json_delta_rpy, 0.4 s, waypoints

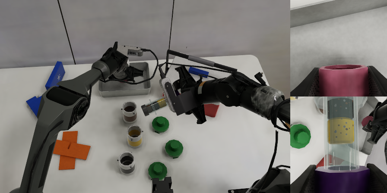R 268 -105 239, 49 43 -76, 71 31 63, 46. L 516 42 56, 43 -9 -90, -21 -98 0, 42. Camera -211 34 919, 58 -6 -81, -10 -99 0

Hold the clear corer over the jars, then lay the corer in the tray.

{"right": {"position": {"x": 0.5, "y": 0.2, "z": 0.0}, "rotation": {"roll": -0.2, "pitch": 0.0, "yaw": 0.4}, "grip": 0.00}, "left": {"position": {"x": 6.5, "y": -4.7, "z": -18.6}, "rotation": {"roll": -0.9, "pitch": -1.3, "yaw": 0.2}, "grip": 0.00}}
